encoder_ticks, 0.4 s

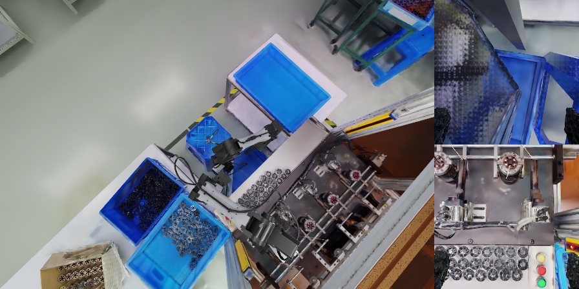R joints 15 78 100 -84 8 13, 279 -170 312, 49 -1 -87, -1 -100 0, 94. L joints -108 159 53 30 -20 -21, -48 -95 -263, 24 -33 -91, -97 -14 -20, 94. Camera -31 -166 1075, -13 12 -98, 69 73 0
2217,2932,3184,1098,2142,2201,94,819,3852,2652,2395,1819,1804,94

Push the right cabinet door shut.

2217,2932,3184,1098,2142,2201,94,929,3918,2622,2494,1712,1885,94
